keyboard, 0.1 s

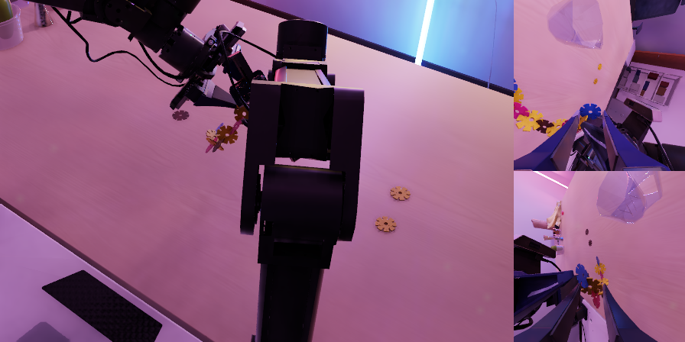R -16 544 753, -36 61 70, 50 76 -41, 32. L -17 533 776, 78 62 -12, 62 -78 0, 31. Camera 707, 0 66 75, 100 0 0

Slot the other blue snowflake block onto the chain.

R> a6 f10 s7 k2 q1 j1 x31 L> d5 r10 w8 i1 q1 l2 x31
